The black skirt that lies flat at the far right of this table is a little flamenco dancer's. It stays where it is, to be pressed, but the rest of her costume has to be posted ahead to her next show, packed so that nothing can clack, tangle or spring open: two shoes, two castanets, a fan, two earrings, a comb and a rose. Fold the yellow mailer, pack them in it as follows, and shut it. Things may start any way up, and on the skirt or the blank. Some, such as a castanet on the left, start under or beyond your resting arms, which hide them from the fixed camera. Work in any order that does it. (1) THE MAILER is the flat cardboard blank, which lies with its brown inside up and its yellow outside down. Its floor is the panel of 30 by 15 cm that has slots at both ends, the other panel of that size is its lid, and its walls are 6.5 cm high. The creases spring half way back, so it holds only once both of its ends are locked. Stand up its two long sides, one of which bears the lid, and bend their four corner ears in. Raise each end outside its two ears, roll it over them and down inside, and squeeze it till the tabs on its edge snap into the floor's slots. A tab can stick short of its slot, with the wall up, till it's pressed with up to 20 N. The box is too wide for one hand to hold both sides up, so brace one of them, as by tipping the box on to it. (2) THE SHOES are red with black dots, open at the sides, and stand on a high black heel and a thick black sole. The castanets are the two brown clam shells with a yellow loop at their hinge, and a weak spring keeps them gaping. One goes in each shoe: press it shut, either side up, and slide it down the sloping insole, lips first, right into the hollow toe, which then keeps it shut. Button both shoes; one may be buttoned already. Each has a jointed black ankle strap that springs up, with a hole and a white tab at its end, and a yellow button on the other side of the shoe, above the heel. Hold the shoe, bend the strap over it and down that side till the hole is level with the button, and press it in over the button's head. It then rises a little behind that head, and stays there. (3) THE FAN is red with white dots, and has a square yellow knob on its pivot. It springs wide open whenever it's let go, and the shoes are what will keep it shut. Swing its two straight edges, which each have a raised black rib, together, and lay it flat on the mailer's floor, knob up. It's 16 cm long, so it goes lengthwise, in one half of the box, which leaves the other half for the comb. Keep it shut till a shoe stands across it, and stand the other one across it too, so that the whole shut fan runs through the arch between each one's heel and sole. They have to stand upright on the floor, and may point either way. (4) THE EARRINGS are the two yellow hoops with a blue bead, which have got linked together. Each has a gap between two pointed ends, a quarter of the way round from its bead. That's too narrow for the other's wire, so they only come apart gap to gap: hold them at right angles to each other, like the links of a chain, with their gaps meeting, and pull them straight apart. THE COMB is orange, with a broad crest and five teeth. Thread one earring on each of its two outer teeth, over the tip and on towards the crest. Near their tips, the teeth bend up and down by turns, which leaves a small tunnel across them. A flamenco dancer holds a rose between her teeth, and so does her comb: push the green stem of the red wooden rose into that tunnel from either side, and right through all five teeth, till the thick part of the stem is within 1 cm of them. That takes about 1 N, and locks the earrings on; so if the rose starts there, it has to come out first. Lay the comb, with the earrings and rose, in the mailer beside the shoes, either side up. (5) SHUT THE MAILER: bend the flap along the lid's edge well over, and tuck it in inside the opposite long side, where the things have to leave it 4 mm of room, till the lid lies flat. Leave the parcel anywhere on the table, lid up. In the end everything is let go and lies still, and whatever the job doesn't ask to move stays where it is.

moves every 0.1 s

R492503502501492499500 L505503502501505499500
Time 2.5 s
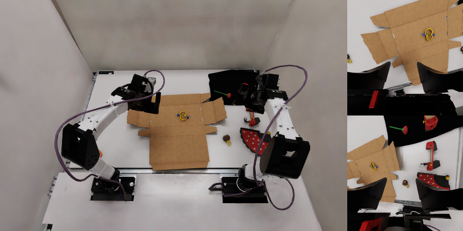C556 R582688389488578562593530480086 L465691388520583553596494472086

R483506504502484498500 L509505505501509497500
R475509505503477498500 L513508507502513496500
R470512507504471497500 L517508511504516495500
R468512508505469497500 L518508513506518495500
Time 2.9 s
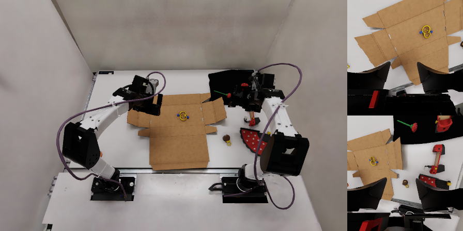C556 R578690389480578560595529494086 L467694388526583550593492465086

R469512509506469497500 L518506515507519494500
R469512508507469498492 L518505516508519494492
R469511509509469498492 L518504517508519493492
R468510509510469499491 L519504516509519493491
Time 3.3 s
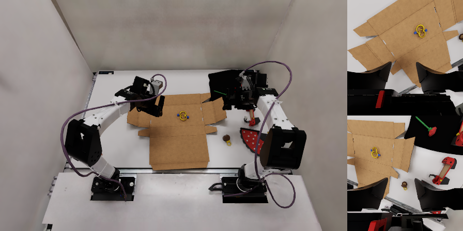C556 R569694391464576554593527524078 L472697391538580547585489449079

R467511508510469499500 L519504516509519493500
R467512507510469500493 L519504515510519493493
R467512507510470500495 L519503515510519493495
R467511507511470501493 L519503515510520493493
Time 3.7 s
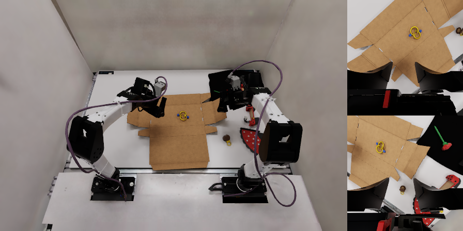C556 R562697393453573549585524546072 L475700392548576544577488437072

R467510506512470502500 L519503516511520493500
R467509506513470503493 L519503515511520493493
R467509506513471503495 L519503514512520492495
R466509506513471504493 L520502514512520492493
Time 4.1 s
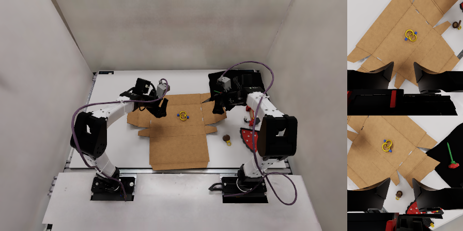C556 R554701395439569540568520570063 L480703395559571538563489423064

R465509506514471504500 L519502514512519492495
R466507507515472505493 L519501514513519492493
R466504507516472506500 L519501513513519491495
R466503508516473507493 L519501513514519491493
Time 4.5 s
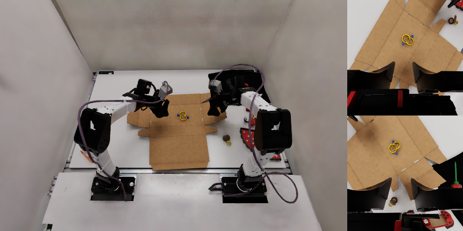C556 R546706396429564530549514586056 L485706398568565533550492414056

R465502508516473507500 L519501513514520491500
R465501509517474508493 L519501512514520491493
R464500508518474509500 L518501512514520491500
R465500508518475510493 L518499512515519490493
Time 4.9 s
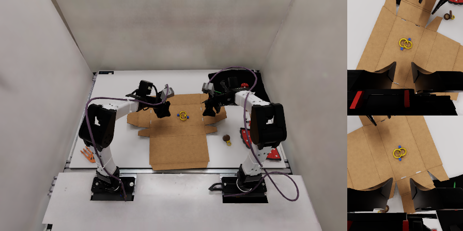C556 R539709398422559521531507595049 L489709400576560527537496407049

R465500507518475510500 L519497513516519489500
R465500507518476511493 L519496513517519489493
R465500506518476512500 L518497513517519489500
R468506504513479510493 L518502512513516491493
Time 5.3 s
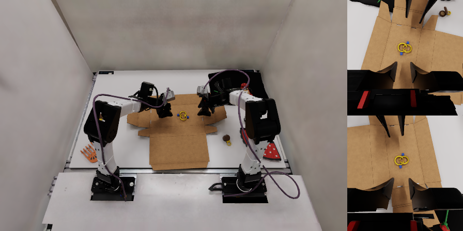C556 R530713401415551511509495599041 L494714401583552519521503402041

R472509502509483507500 L517504512510513494500
R477508501505487505500 L515501511508509495500
R482508498502491503494 L514498512507507496494
R485506498501493503494 L514495510506506496494
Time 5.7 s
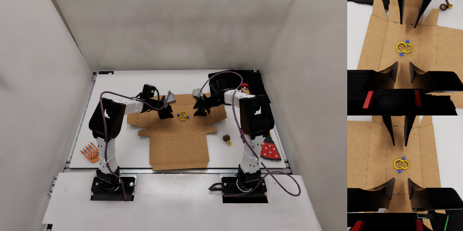C556 R525717402413550504499491600034 L495719403584551515516504401035

R488507495499495502500 L513495510505505497500
R489507495498495502500 L513496508504505497500
R489507496498496501500 L513496506504504498500
R490506497498496501500 L512497506503504498500
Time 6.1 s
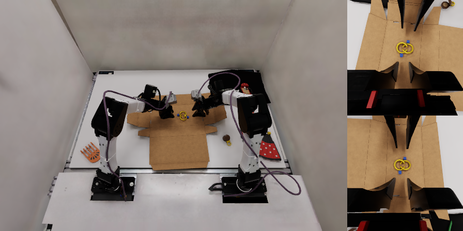C556 R523720402414550502497492600032 L497722403584552514514503401033

R491507495497496501500 L512498506503504498500
R492507495497497500500 L511497507503503499500
R493505495497497501500 L509495507503503498500
R494502495498497501500 L507493507503503498500
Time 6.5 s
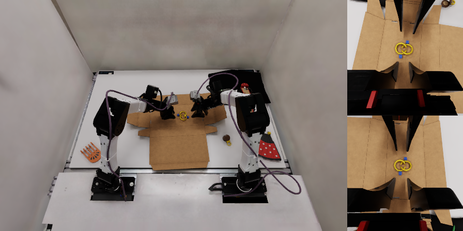C556 R522722402414551500496494600032 L498723403584552513513502401033

R495501495498498501500 L506492507504502498500
R495500495 L506492507503502498500
R495500495 L506492506503502498500
R495500495 L506492506503502498500
R495500495 L505493506503502498500
R495500495 L506492506503502498500
R495500495 L505493506503502498500
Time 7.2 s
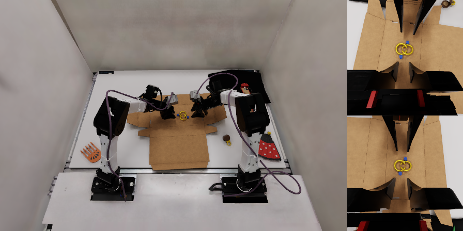C556 R522722401414551500496494600032 L498723403584552513513503401033

R496500495 L506492506503502498500
R497500496 L505493506503502498500
R498500498 L506492506503502498500
R498500498 L506492506503502498500
R498500498 L506492506503502498500
R498500498 L505493506503502498500
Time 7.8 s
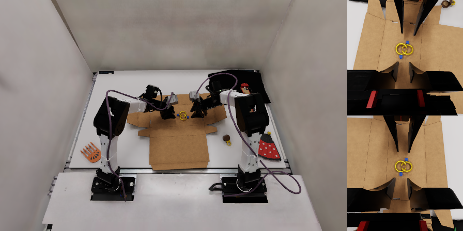C556 R521722401414551499495494600032 L498723403584552513513503401033

R498500498 L505492506503502498500
R498500498 L505493505503502498500
R498499498 L505494504503502499500
R498499498 L504495503503502499500
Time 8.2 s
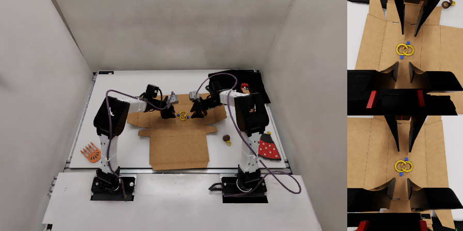C556 R521722401414551499495495600032 L498723404585552513513503401033

R498498498 L504494504503502499500
R498498499 L504495504502502499500
R499498499 L504495504502502499500
R499498499 L504495503502502499500
R499498499 L504496502
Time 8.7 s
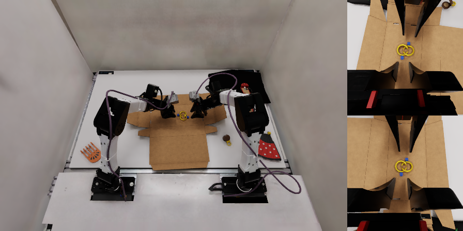C556 R521722401414551498495495600032 L499722404585552513513504401033

R499498499 L503496502
R499498499 L503496502
R498498499 L504496502
R498498499 L503496502
R499498499 L504496502
L504496502
L504496502
L504496502
L504496502
L503496501
L502498500
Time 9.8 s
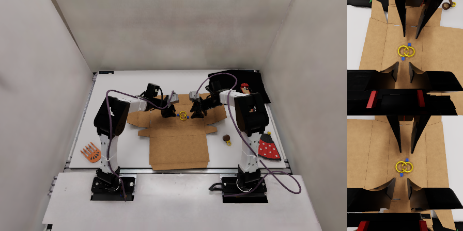C556 R521722400413550498495496600032 L499721405585551513512506401033

hold
hold
R496506500500498500500 L504508498499502500500
R494510500499497499500 L507515497499504500500
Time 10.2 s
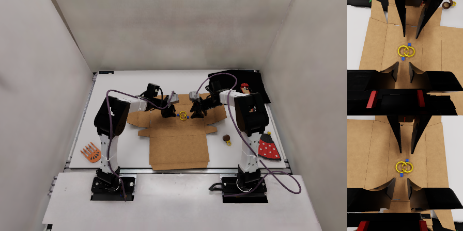C556 R521722400413550498495495600032 L499722405585551513512506401033

R493511500 L507516497499504501500
R493512499 L508515497499504500500
R495511498498498499500 L507509499
R496510500 L507506501500502499500
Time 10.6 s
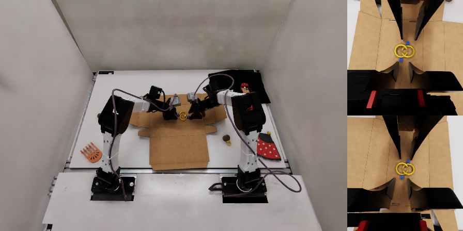C556 R519725400414550494491497600032 L501728404584553509509503400033

R496510501 L507505501
R496509500 L506503501
R495508501499499499500 L504503500
R495509502 L502503499
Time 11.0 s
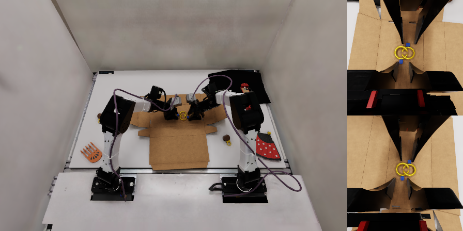C556 R518727400414550493490498600032 L503728404584553509508504400033

R495510503 L501503500
R497507501 L501503500
R498504502 L501503500
R499502503 L501503499
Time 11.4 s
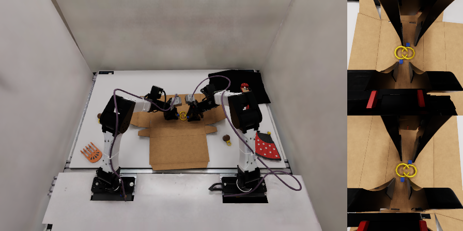C556 R517729399414551491489500599032 L503728405584553509508504400033

R499502503 L501503500
R499502503 L501503500
R500502503 L501503499
R500502503 L501503499
R500502503 L501503499
R499502503 L500503499
R499502503 L500503499
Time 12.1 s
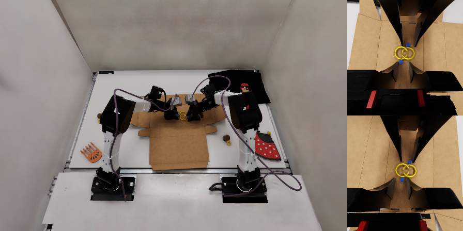C556 R517729400414551491489499599032 L503728405585553508508504400032

R500502503 L500503499
R500502502 L500503499
R500502502 L500503499
R500502502 L500503499
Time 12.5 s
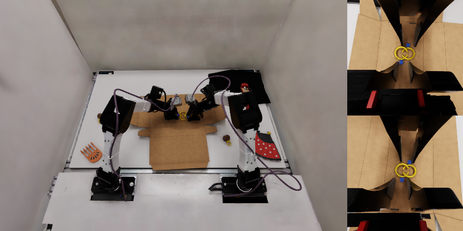C556 R516729400414550491489499599032 L503728405585552508507504400032

R500502502 L500503499
R500502502 L500503499
R500502502 L499503499
R500503501 L499503498
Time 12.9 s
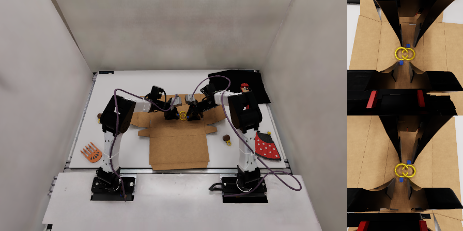C556 R516729400414550492489498599032 L503728405585552509507505400032

R500503501 L498503498
R500502500 L498503498
L498503498
L498503498
R501502500 L498503498
R501502500 L498503498
R501502500 L498503498
R501502500 L498503498
R501502500 L498503498
R501502500 L498503498
R501503500 L498504498498500501500
R501503500499500499500 L497505498
R501503500499500499468 L497505497498500501468
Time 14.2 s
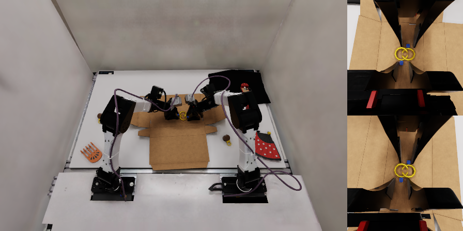C556 R516729400414550492490498599032 L503728405585552509507505400032

R501503500499500499468 L498505497498500501468
R501503499499500499480 L497505498498500502481
R502503499499500499491 L497505498498499502491
R502503499499500499491 L497504498498499502491
R502503499499500499491 L497504498498499502491
R501503499 L497504498
R502503499 L497504498
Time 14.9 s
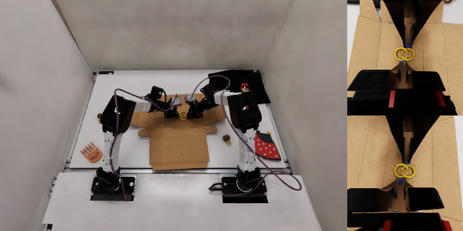C556 R516729401414550492490499599010 L503728405585551508507504400010

R502503499 L497504498
R502503499 L497504498
R502503499 L497504498
R501503499 L497504498
R502503499 L497504498
R502503499 L497504498
R502503499 L497504498
R502503499 L497504498
R502503499 L498504498
R501503499 L498503499
R502503499 L498503499
R501503499 L498503499
R501503499 L499503499
R501503499 L499503499
R502503499 L498503499
R501503499 L498503499
R501503499 L498503499
R501503499 L499503499
R502503499 L498503499
R501499499500500501491 L499499498500500499491
R500496499501500502491 L500496497502500498491
R499493498502500504491 L500493496503501496491
R499490497502501506491 L499490494503501495491
R498486495503501508491 L498486493504501493491
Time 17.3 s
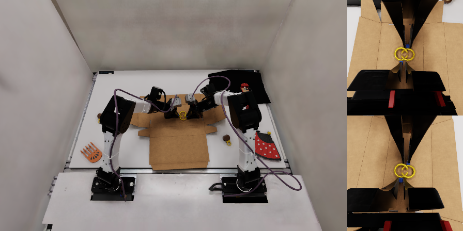C556 R516729401413548492490498599010 L503728404586550509507507400010

R498481493504501509491 L499482492504502492491
R498477492504501509491 L500477491505503490491
R497473491504501510491 L501473493506504488491
R496468493505501512491 L501467494508504486491
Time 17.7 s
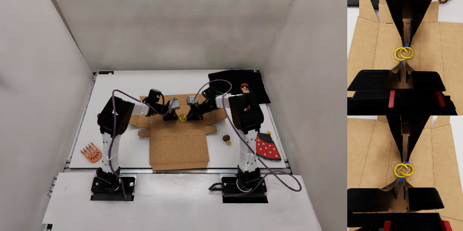C556 R516729398410544493491496599010 L502728401587548510507507400010

R495463494506501514491 L502462496509505484491
R494458496508501515491 L504456498511506483491
R493453498510500517491 L505451501513506482491
R492448501512500518491 L506446503515506481491
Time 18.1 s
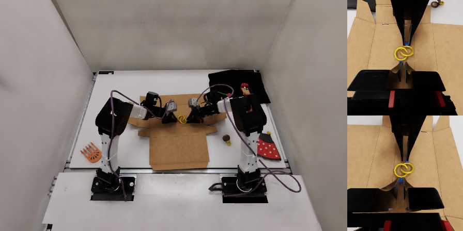C556 R515728393408538496494496600010 L501728397590542508506505400010

R492444502513499519491 L506441505518506480491
R492443503514499519491 L506439506519507480491
R493443502514498519491 L506439506519507480491
R493445501514497519491 L507439505519508480491
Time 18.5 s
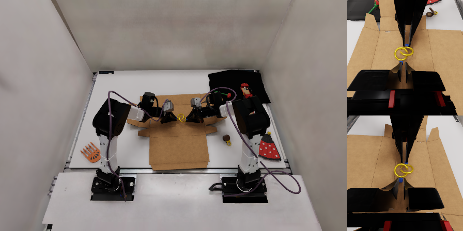C556 R514723393404529499497491600010 L500723396594533509506508401010

R493446499514497518491 L506440503519508481491
R493447498514496517491 L506440502519508481491
R495448498514497516491 L504440502519508482491
R496449498514496515491 L504439502520508482491
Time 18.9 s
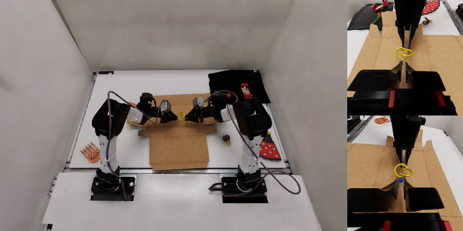C556 R513718392402520501498487599010 L501719395597525507505511401010

R497451497514497514491 L503440502520508483491
R497453497513497513491 L502441501520508484491
R498455496513497512491 L502442501520508484491
R498458496512497511491 L502445500519507486491
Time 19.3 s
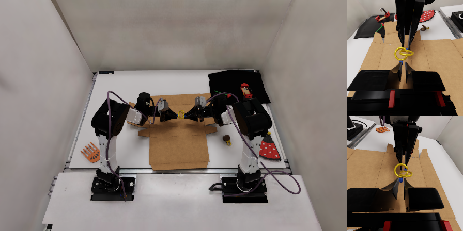C556 R512712391400510502500481598010 L501713395599515506504515401010

R499462495511496510491 L501448499519507487491
R499468495510496508491 L501454499517506489491
R499473495509496506491 L501459499516506491491
R499478496508497504491 L501464499514505493491
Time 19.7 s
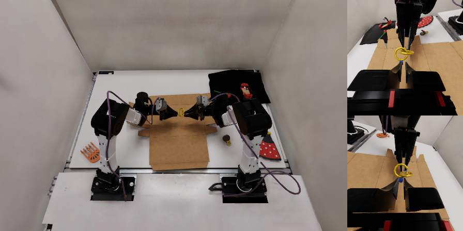C556 R512707392400505501500478597010 L501709395599509505503519402010

R500482496507497503491 L501467498513505494491
R501483497507498503491 L501468498513504494491
R500483496507498503491 L501468499513504494491
R500483497507498503491 L501469499513504494491
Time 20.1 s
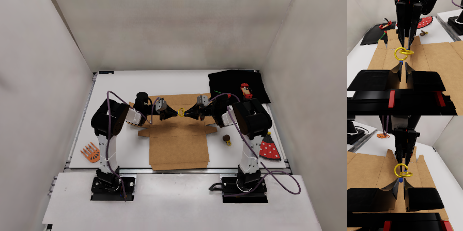C556 R512707391400504501500477597010 L501709395600509505503519402010

R500484497506498503491 L501469499512504495491
R501484497506498502491 L501469499512504495491
R500484497506498502491 L501470499512504495491
R500484497506498502491 L501470499512504495491
R500484497506498502491 L501470499512504495491
R500484497506498502491 L501470499512504495491
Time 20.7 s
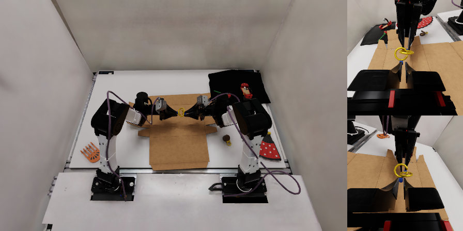C556 R512707391400504501500477597010 L501709395600509505503519402010

R500484497506498502491 L501470499512504495491
R500484497506498502491 L501470499512504495491
R501485498506499502491 L501473499511504495491
R501485499506499502491 L500480501509503496491
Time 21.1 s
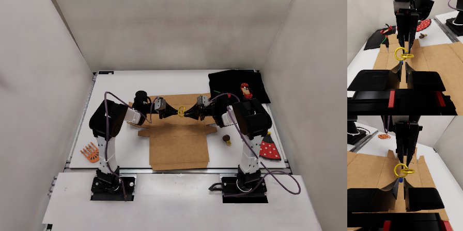C556 R511706391400504500499477597010 L502704395600506503501524403010

R501485499505500502491 L500489501507502497491
R501486499505500502491 L499491502505501498491
R501486499505500502491 L499491503505500498491
R501487499504500502491 L499492503505500498491
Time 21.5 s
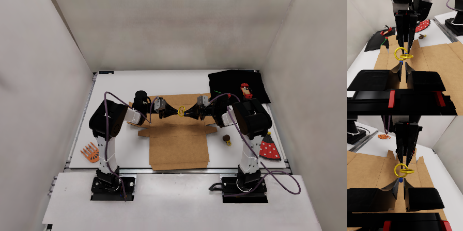C556 R511706391400503499499475597010 L502703394600505501500526403010

R501488499503500501491 L499492503505500498491
R501489499503500501491 L499492503505500498491
R501489498 L499493503504500498491
R501489499 L499493503504500498491
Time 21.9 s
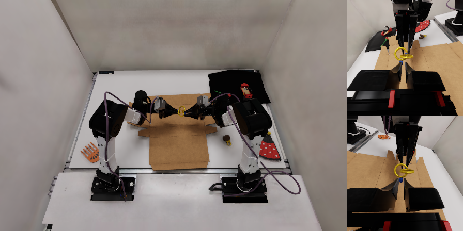C556 R511705391400503499499474597010 L502703395600505501500527404010

R501489499 L499494503504500499491
R501489499 L499495502503500499491
R501489499 L499495502
R501489499 L499495502
R501490499 L499495502
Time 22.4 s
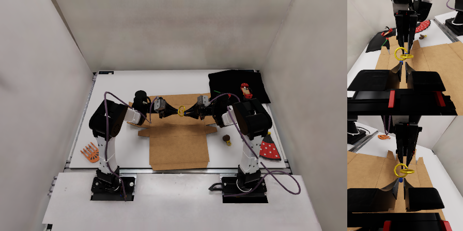C556 R511705391400503499499474597010 L502702395600505501500527404010

R501492498 L499495502
R501496498 L499495502
L499495502
L499496502
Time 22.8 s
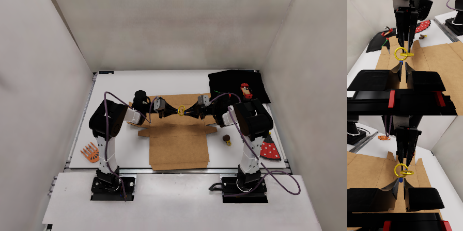C556 R511703391400502499499472596010 L502702395600504501500528404010

L500496502
L500497501
L501497501
L501497501
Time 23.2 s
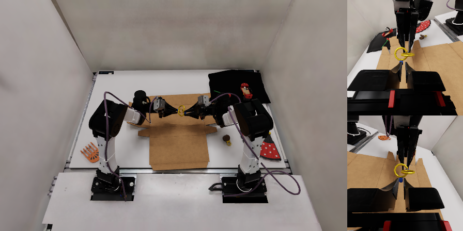C556 R511703390400503499498472596010 L502702395600504501500528404010

L501498501
L501498501
L501497501
L501498501
L501498501
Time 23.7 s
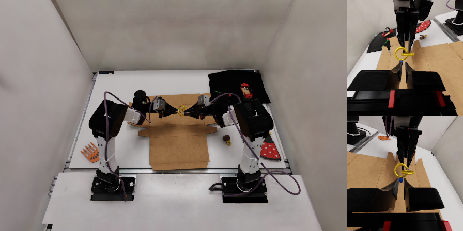C556 R511703390400502499499472596010 L502702395600504501500529404010

L500498501
L501498501
L501498501
L501498501
L501498501
L501498501
L501498501
L500498501
L500498501
L500498501
L501498501
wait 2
R500501498
R501502496499500500491
R502503494
R502502494498500500491
R501500496
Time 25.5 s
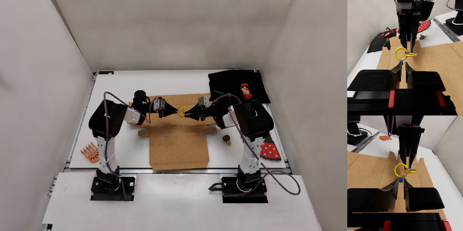C556 R512704388400503499499474597010 L502702395600504501500529404010

R500499498
hold
hold
hold
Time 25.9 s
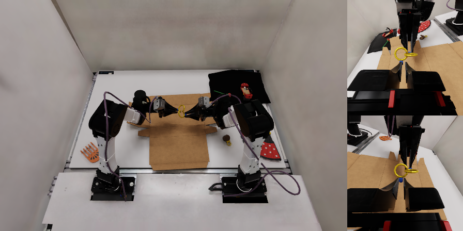C556 R512704388400502499499474597010 L502701395600504501500529404010

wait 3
R500500497
R500501495
R501501493499500499491
R501501493
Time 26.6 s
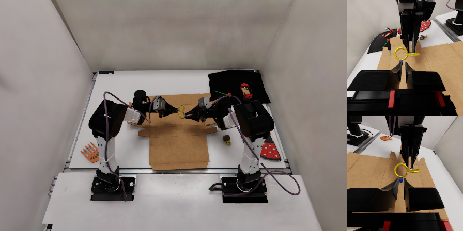C556 R512704387400503499499475597010 L502701395600504501500529404010

R500501492499500499491
R500504491498499499491
R500506491497499499491
R499506490497499499491
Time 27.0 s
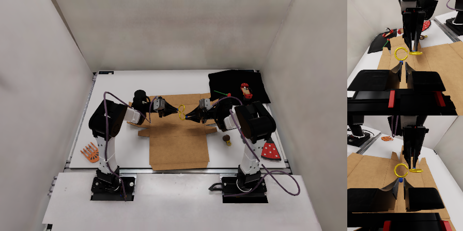C556 R513704384400503499499476597010 L502701395600504501500529404010

R499505489
R498504489498499499491
R497503489
R497503491499498499491
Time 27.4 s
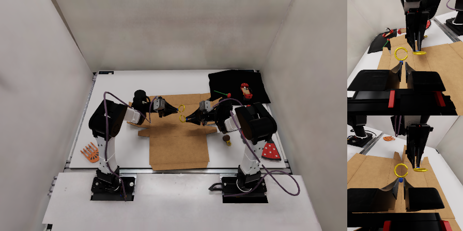C556 R513705381400503498498478598010 L502701395600504501500529404010

R497503494
R498502497
R498503497
R498503497
